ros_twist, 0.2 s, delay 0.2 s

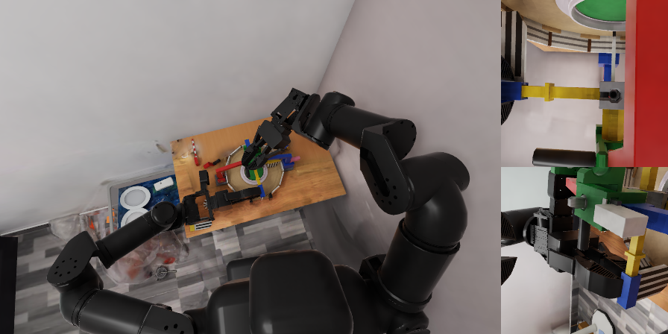R 392 32 237, -43 69 -57, -89 -44 14, 14. L 332 13 103, 11 -99 -3, 3 -3 100, 16. Camera 163 52 908, 31 -4 -95, -15 -99 -1

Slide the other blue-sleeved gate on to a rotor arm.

right_twist: {linear: {x: 0.000, y: 0.000, z: 0.000}, angular: {x: 0.00, y: 0.00, z: 0.00}}
right_gripper: {position: 0.015}
left_twist: {linear: {x: 0.013, y: -0.001, z: 0.002}, angular: {x: 0.00, y: 0.00, z: 0.00}}
left_gripper: {position: 0.000}
